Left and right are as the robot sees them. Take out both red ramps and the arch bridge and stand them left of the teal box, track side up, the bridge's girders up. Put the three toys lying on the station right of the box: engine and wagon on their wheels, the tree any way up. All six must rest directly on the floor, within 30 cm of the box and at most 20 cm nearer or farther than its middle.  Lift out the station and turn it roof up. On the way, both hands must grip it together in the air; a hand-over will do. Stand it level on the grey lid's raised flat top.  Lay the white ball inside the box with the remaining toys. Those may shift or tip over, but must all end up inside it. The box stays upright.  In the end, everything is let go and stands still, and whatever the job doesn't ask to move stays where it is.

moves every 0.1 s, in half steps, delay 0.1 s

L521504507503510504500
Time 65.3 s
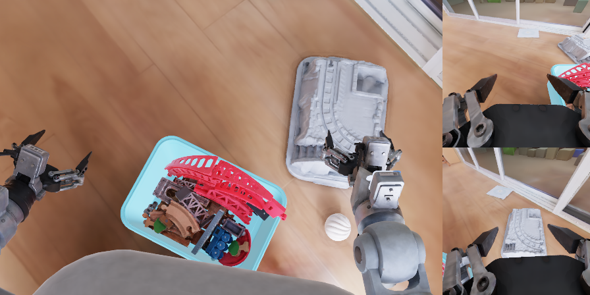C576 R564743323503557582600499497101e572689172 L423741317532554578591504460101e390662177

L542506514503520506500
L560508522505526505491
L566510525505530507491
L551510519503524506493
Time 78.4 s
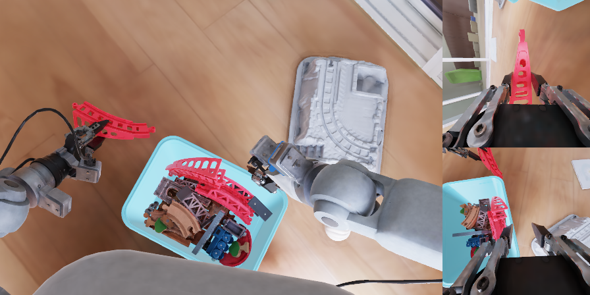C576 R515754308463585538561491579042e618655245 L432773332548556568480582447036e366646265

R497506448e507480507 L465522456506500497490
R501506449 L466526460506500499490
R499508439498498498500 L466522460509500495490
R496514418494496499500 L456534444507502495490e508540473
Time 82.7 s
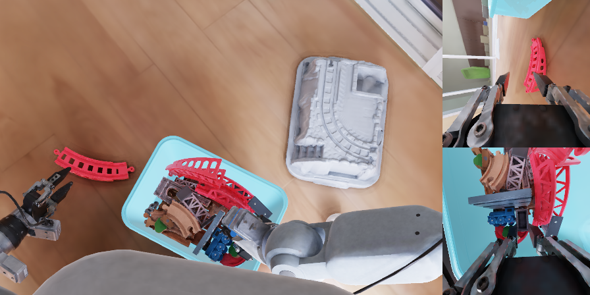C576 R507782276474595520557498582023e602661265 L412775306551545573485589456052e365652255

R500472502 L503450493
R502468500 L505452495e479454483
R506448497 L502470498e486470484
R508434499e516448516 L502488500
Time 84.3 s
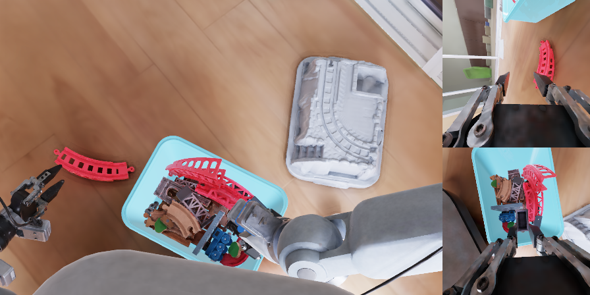C576 R509757276473594520556498583023e606641274 L412766305551545573486589456052e361643253

R506490497
R506496497
R508500497e493486511
R508502499e493486511
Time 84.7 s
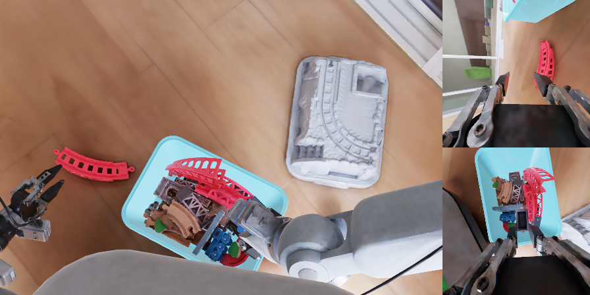C576 R509756276473594520556498583023e606639275 L412766305551545573486589456052e361643253

R504500499
hold
hold
hold
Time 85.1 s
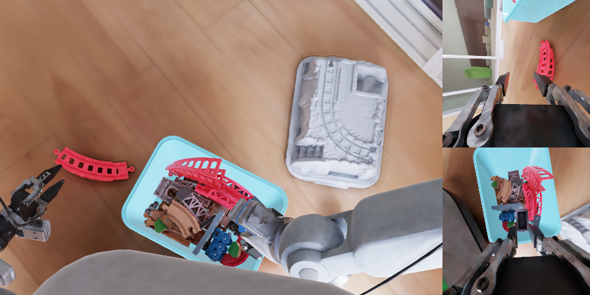C576 R509756276474594520556498583023e605637276 L412766305551545573486589456052e361643253

hold
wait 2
R520482497498508500490 L517494520502510500500
R538464497498514500490 L536488537506520501500
R550452497498518500490 L539480559510522501493
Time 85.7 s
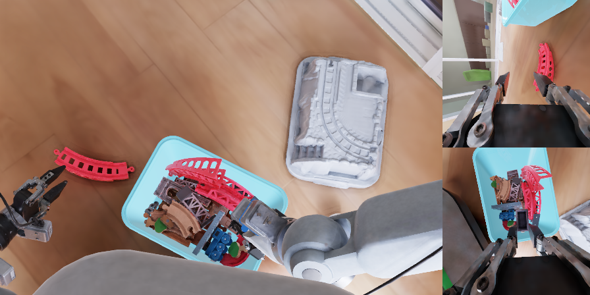C576 R513752275475595520560499580023e609634273 L416766307557544570482589458052e361642254

R549448493496520501490 L541480561508522499493
R549446493496520499490e544448453 L543482561508524499495
R550446495496520499490e543446449 L543480563510524499494
R552448497498520500490 L541480563510524499495
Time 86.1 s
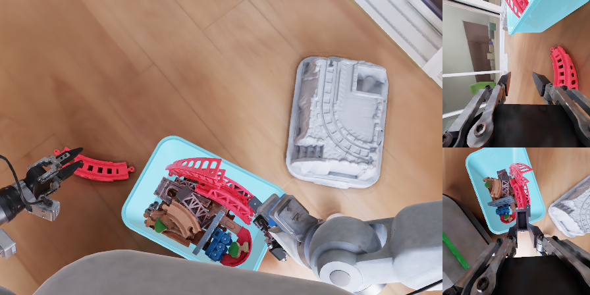C576 R524742274479595521571501570023e618625263 L425762317569541560476591466045e362643257

R554450494498522500490 L541480561510524499500
R531470493498512500490 L522486541506512499500
R534488495500516500490 L526486541506514501500
R551496493500526502490e529484433 L543486544508526501500
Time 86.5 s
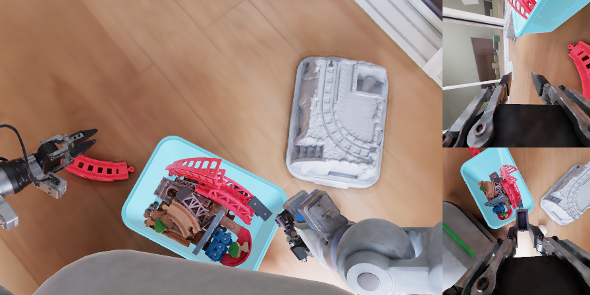C576 R532736273481596523580501561023e625619251 L432760324577539552471592473041e364645261

R549498491500524502490e525484436 L540480555510522499500e514520516
R531528492504518501490 L531484544510520501493e512518512
R521556493507518503490 L531490530510522503493
R528572486504518501490 L537486531510522501495
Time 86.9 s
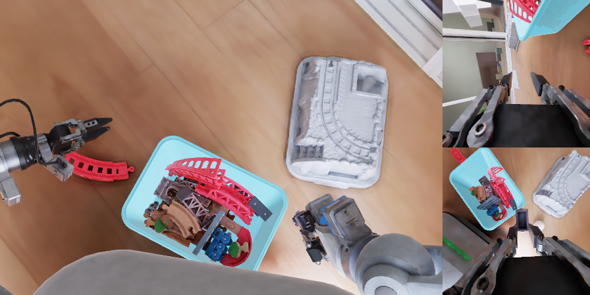C576 R539738273483594528587501549023e628619244 L439758331584536541468593483038e366647264

R521574491506514501490 L533484532510522503500
R511578492506510501490e489560510 L530488524511522505500
R509580491506508501490e487566510 L531486520510522503500
R508550497504506499490 L520492513506512501500
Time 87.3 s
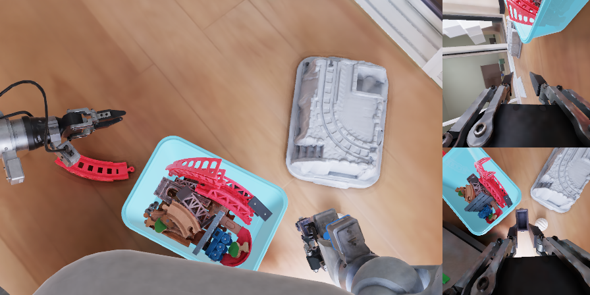C576 R541753271484593534591501540023e627629245 L447756334589536529464593496035e369649269

R508550497504506499490 L516494512508512501500
R502562502506508501490 L521494505511520505500
R507578495506508501490 L530490512511522505500
R506548499506504501490e490540497 L518490512506512501500
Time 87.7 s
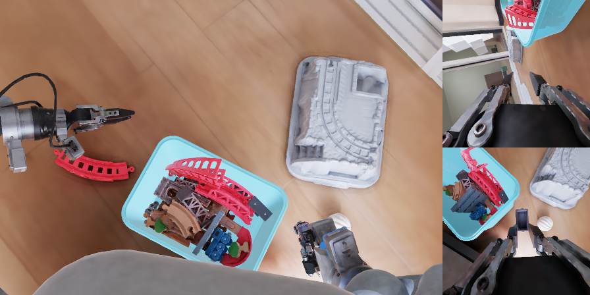C576 R541766270485591539594501535023e623640248 L452755335591537518462592508035e372650273

R508550497504504499490e489542492 L519494505508514503495
R504562501506506501490 L522496497511522507495
R504566499506506501490 L529488506512522502500
R506566499 L529488504513524504500
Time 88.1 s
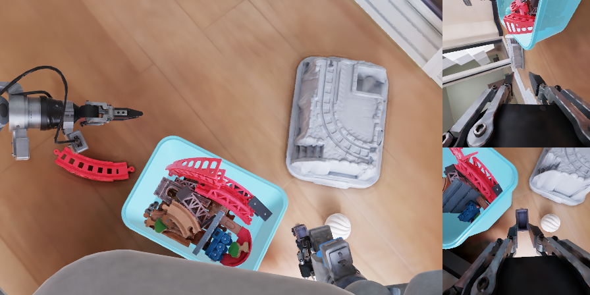C576 R542775270485589543595500532023e620648248 L456754334592538509461590517031e374650276

R504570501502504500490 L530494496515530508500
R505566503 L536488495519534507500
R504558501e482540490 L536490495519532507500
R504542501e490528487 L533490491519532507500e515496520
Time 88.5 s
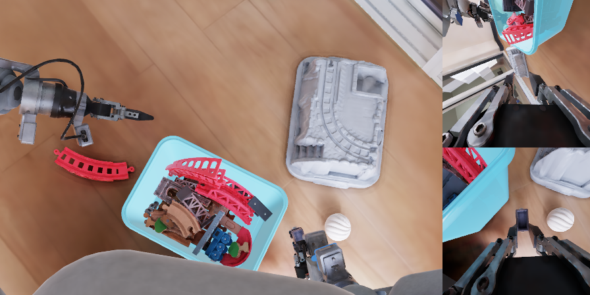C576 R542788270486589544595500530023e615657250 L461753332590543493462585536031e377650282

R504532501 L534490485519534507500
R501516504 L537488489519532505500
R501506504 L536488487519532507500
L532492481520532509500
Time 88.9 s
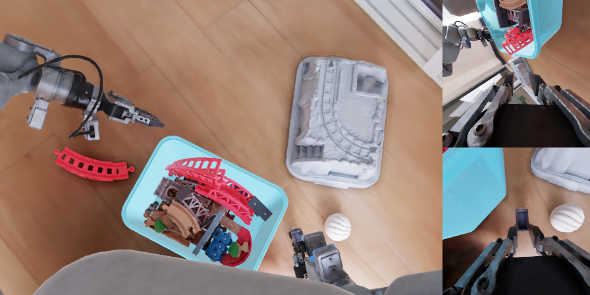C576 R543793270486589544595500530023e614660248 L467753328583551479467577555031e380648286

L533490479519534507500
L533490479519534507500
L533492479519532507500
L531492477519532507500
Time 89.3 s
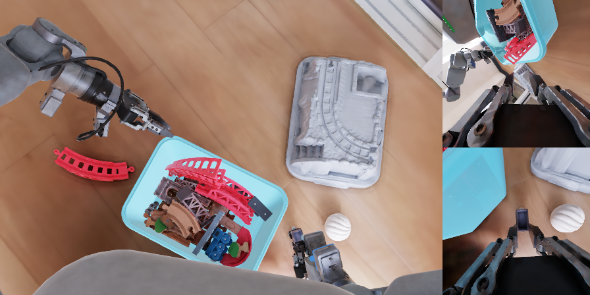C576 R543793270486589544595500530023e614660248 L473753322572562467479564574031e383644291

L533492475517534508500
L535490477517534508500
L533492477519532507500
L531492473520532509500
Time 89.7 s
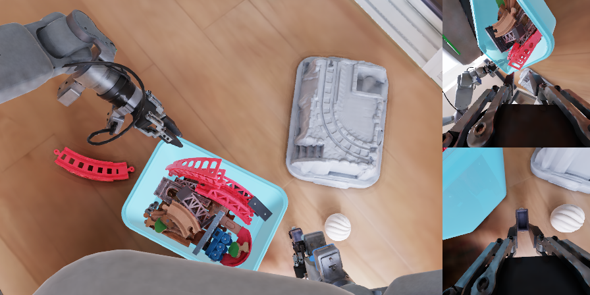C576 R543793270486589544595500530023e614660248 L478753318560570461492554584031e386642295

L530492471518534510500
L536490473519534507500
L535492475519534507500e523492521
L534494469518534510500
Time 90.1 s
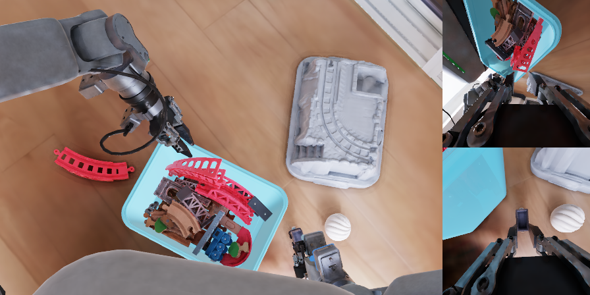C576 R543793270486589544595500530023e614660248 L483753312543580459512540591031e391638300

L538492470517532508500
L536494471517530508500
L528500472515526506500
L525500476511522505500
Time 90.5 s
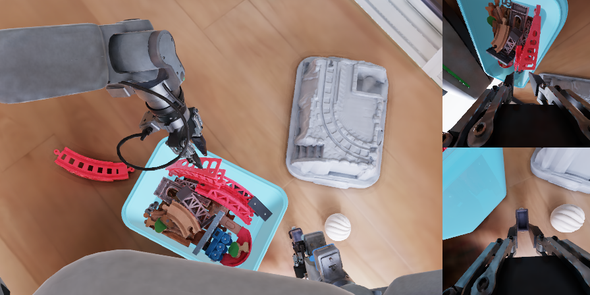C576 R543793270486589544595500530023e614660248 L490753306530587461530530591031e397637304

L512500488507510503500
L509504495502504502500
L505510495
L505514493502502502500
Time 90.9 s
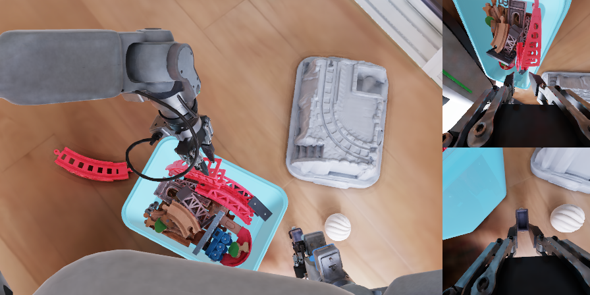C576 R543793270486589544595500530023e614660248 L492753304526589462534528590031e400637306

L503514493
L505512491500502500500
L507512491
L505512495500502502500
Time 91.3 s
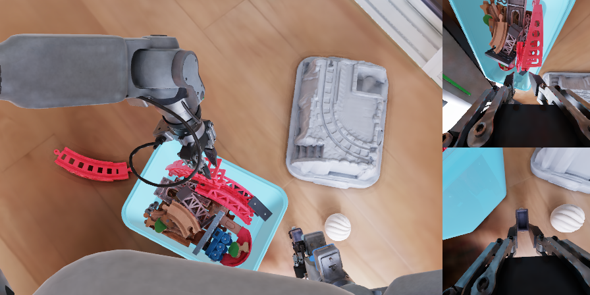C576 R543793270486589544595500530023e614660248 L493756302526589463535527590031e401638307

L502506498e511496507
hold
L499498504
L503498504
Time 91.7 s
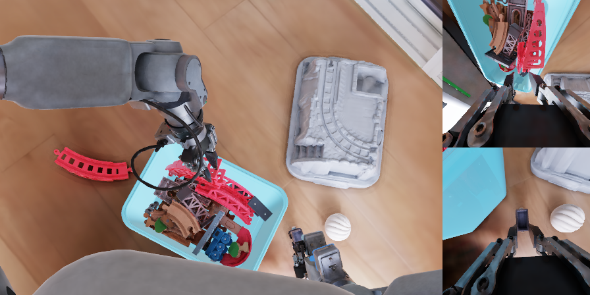C576 R543793270486589544595500530023e614660248 L493757301525589463535528589031e402638307

L503498504
L503498504
hold
hold
hold
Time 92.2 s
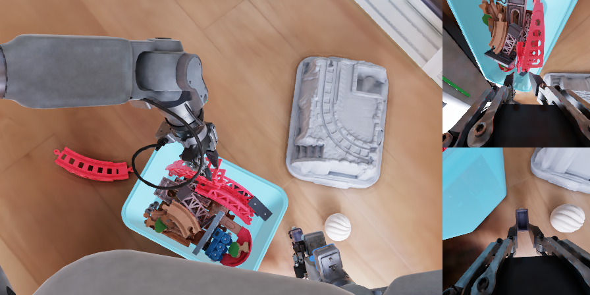C576 R543793270486589544595500530023e614660248 L493757302525589463535528589031e404638308

hold
R500500500500500500523 L510508499495500505500
R500500500500500500523 L522516497488500512500
R500500500500500500520 L525530492490500512500
R500500500500500500506 L519542489493500509500
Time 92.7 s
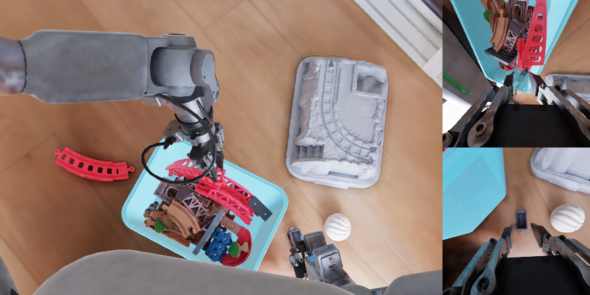C576 R543793270486589544595500530041e614660248 L497759301521589458534533588031e409640310

L507546481495498505500
L507544479
R503484493 L500528486498500500470
R504466485 L501510490498502500470e511498505
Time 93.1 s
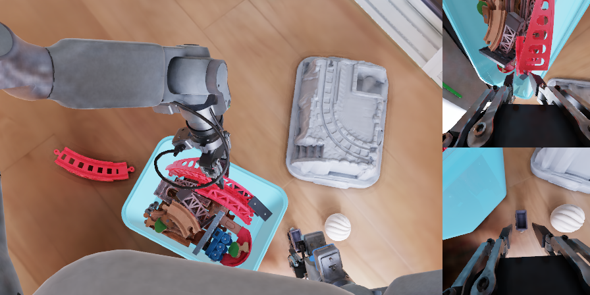C576 R542793270486589544595500530044e614660248 L499766299519588456533537587026e415645311

R508448483 L498502498500500502480e507490505
R506438483 L498502500500500502493
R503428490 L498502498500500500493
R501424490 L498502498500500500493
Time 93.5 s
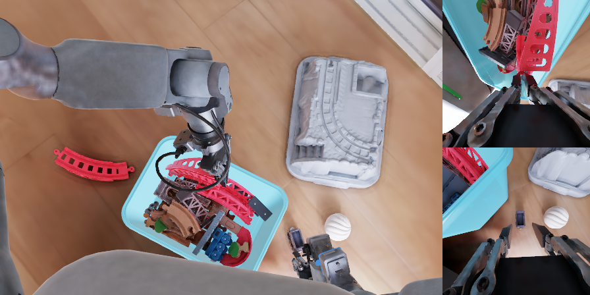C576 R544782268486588545596500530044e619654245 L499767298518588456533537587008e416644311

R499438492e527464466
R499448492e525472464 L497488494
R501450494 L495476491
R500468498 L497464492
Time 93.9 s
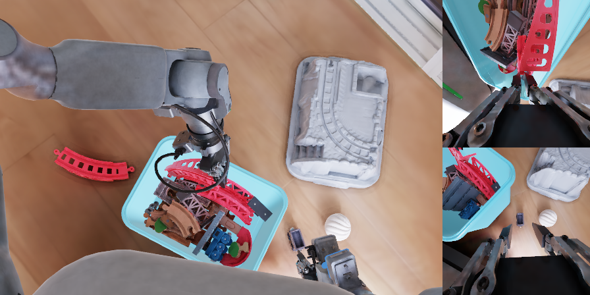C576 R544769266486589544595500530044e624647240 L498765297518588456533537587008e415643311

R500488500 L501458496e491464507
R504498497 L504442497e489452510
R504498497 L500430502
R504498497 L500446502
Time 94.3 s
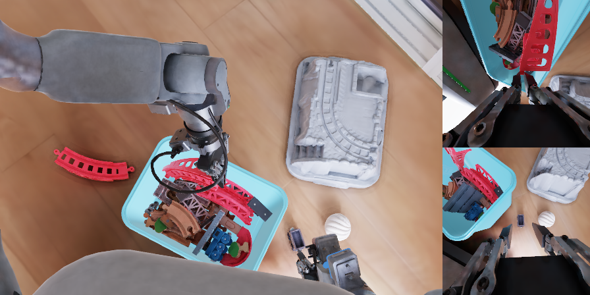C576 R543768266486588544595500530044e625645239 L498757296518588456532537587008e413637312

L504444499
L504434497
L507434503e495446505
L506440501e499444506
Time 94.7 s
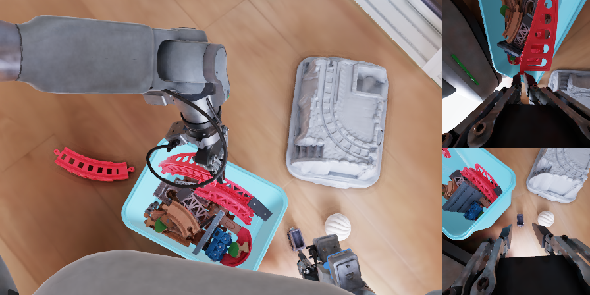C576 R544768266486589544595500530044e625645239 L498745296518588455532538587008e409630312

L500448502
L500452502
L500460500
L504472501e507462503
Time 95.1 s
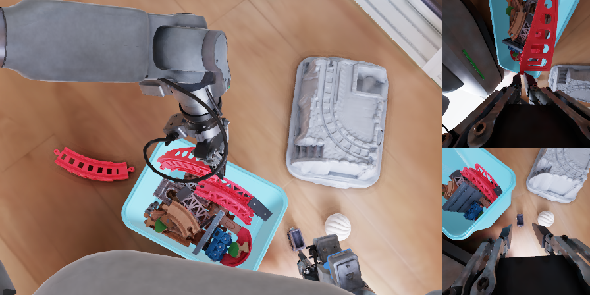C576 R544768266486589544595500530044e625645239 L498736296518588456533537587008e409621313

L504476499e511460505
L498480502
L500480502
L500482500
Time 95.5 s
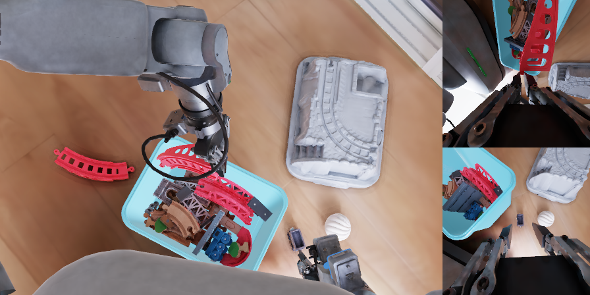C576 R544768266486589544595500530044e625645239 L498731296518588456533537587008e409616313

L502482500e510466503
L502482500e515460504
L499484504
L500492502
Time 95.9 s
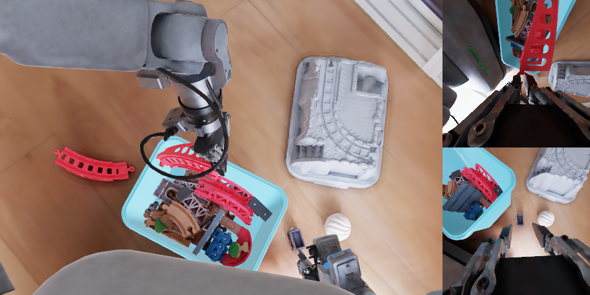C576 R544768266486589544595500530044e625645239 L498728296518588456533537587008e410611313

L502496500
hold
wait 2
R486490500500490498500 L476502514496492499493
R472478500498482498500 L449508527493482497493
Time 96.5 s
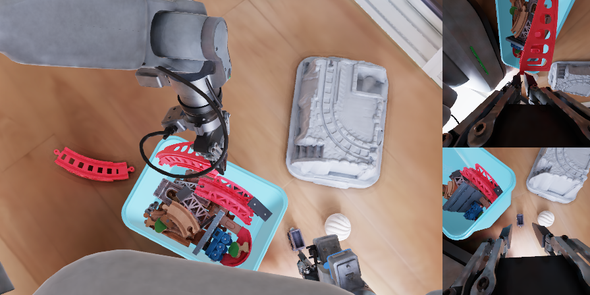C576 R543767266486589544595499532044e625644239 L497727296519587455532538587008e409610312

R474482502498488500500 L459510526496484501493
R470478502498486502500 L461508522494486499493e474494488
R464474499496480501500 L451510527492482497493e465496481
R454466505496478501500 L430516544492476499493
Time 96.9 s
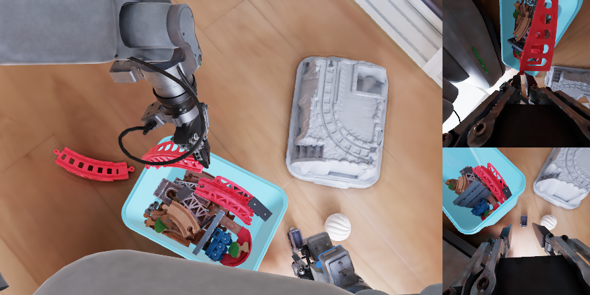C576 R539763266483590541591499541044e625643241 L489729301525585453524541588008e402610310

R468478503498486500500 L460508528496484499493
R468478503498486500500 L459510526496484499493
R464476499496480499500 L450512529492480499493
R454468503496476501500e496492515 L433518538490476499493
